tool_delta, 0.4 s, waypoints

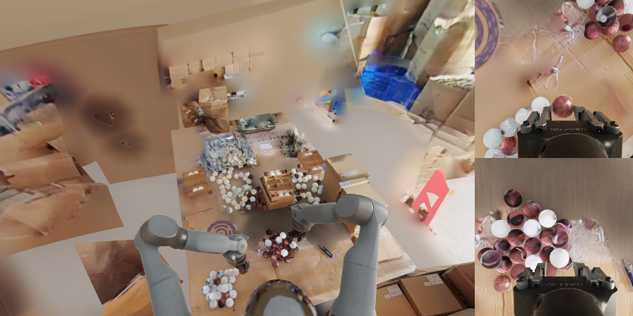R 283 1223 551, 0 100 -1, 97 0 24, 45. L -4 1230 409, 11 99 1, 88 -9 -46, 36. Camera 1310, -2 71 71, 100 2 0

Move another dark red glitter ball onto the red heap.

R500500500500500500501 L661502510476514495489
